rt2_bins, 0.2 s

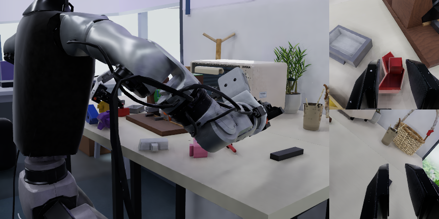R 306 -299 107, 92 40 -4, 35 -76 55, 19. L 274 272 42, 79 -36 -50, -41 -91 0, 30. Camera -232 -733 236, 55 81 -19, 83 -56 0

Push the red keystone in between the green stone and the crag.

0 128 128 128 128 128 128 199 128 128 128 128 128 128 163
